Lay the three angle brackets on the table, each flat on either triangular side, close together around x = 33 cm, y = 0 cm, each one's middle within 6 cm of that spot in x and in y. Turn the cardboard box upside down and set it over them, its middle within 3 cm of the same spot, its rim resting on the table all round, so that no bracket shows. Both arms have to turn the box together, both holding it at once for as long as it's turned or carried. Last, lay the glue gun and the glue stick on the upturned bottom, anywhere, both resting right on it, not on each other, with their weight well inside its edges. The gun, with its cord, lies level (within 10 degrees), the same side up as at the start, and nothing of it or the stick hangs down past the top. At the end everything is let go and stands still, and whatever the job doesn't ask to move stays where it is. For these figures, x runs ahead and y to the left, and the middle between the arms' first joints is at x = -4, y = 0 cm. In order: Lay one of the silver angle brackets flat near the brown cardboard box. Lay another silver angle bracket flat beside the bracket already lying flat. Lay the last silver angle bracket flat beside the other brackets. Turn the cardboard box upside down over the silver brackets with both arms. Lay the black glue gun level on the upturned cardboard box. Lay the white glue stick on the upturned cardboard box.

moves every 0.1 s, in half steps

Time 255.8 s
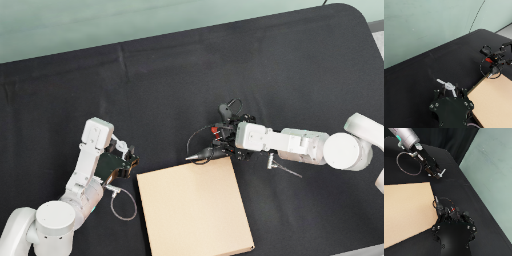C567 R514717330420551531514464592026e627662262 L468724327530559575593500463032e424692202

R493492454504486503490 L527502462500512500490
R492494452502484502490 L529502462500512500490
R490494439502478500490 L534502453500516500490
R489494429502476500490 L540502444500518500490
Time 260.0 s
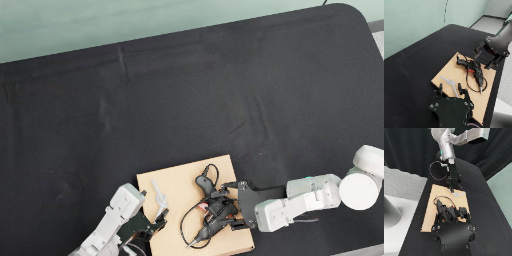C567 R514718295414550497476464590046e634659256 L484727299550558564579500438050e413683187

R565452521 L440450482
R568452528 L433452491
R564456529 L432456495
R549468524 L448468497
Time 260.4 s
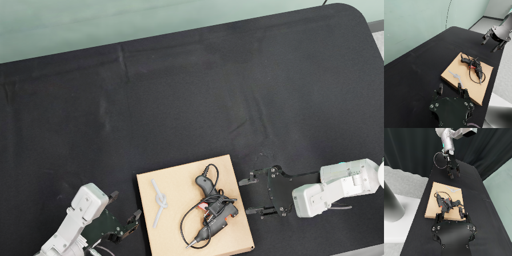C567 R527708299413550497476464590046e640651250 L470717297550558564579500438050e405672182

R535480520 L465480500
R517490509 L486490500
R507496507 L496496499
L500498500
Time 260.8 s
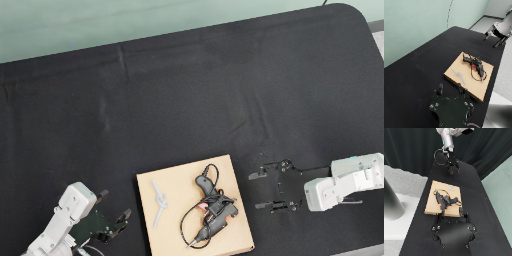C567 R531707300414550498476464590046e641649248 L467715297550559564579500438050e404669181

hold
hold
hold
hold
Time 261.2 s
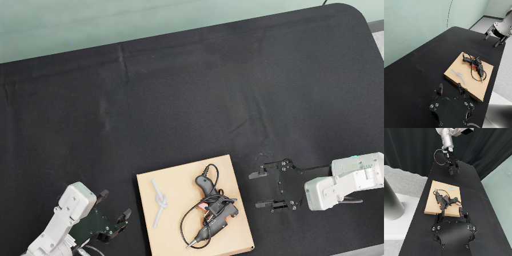C567 R531707300414550498476463590046e641649248 L467715297550558564579500438050e404669181

hold
hold
hold
hold
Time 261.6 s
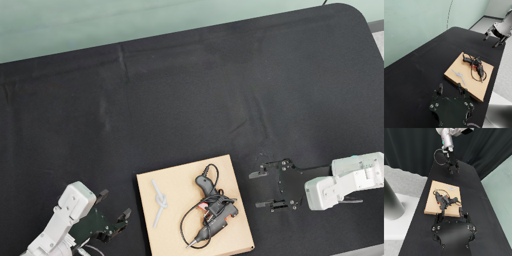C567 R531707301414550498477463590046e641649248 L467715297550558564579500438050e404669181

hold
hold
hold
hold
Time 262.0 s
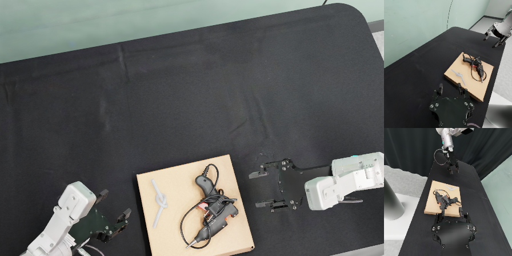C567 R531706301414550498477463590046e641649248 L467715297550558564579500438050e404669181

done
